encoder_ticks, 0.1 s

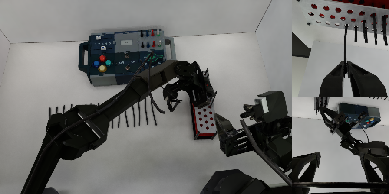R joints 31 -72 46 -17 63 21, 168 -247 385, 79 22 -57, -23 97 6, 71. L joints -51 43 -30 -38 51 -128, 317 -274 189, -9 -67 -74, 99 -1 -12, 3. Camera -31 -39 931, 43 -2 -90, -9 -100 -2
2403,1225,2577,1859,2766,2281,71,1468,2542,1703,1611,2630,596,3

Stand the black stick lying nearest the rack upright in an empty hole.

2403,1225,2577,1859,2766,2281,71,1468,2547,1718,1602,2615,612,0
